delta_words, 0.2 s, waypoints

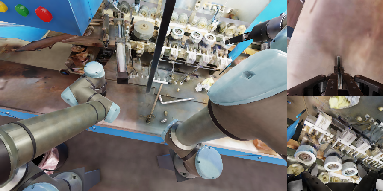R 507 426 560, -24 81 53, -91 0 -41, 87. L -183 749 322, -8 100 -2, -19 0 98, 6. Camera 768, 9 89 45, 99 -10 0

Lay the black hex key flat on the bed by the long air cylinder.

R right 0 tipaway 0 L left 1 near 1 ccw 1 open 28
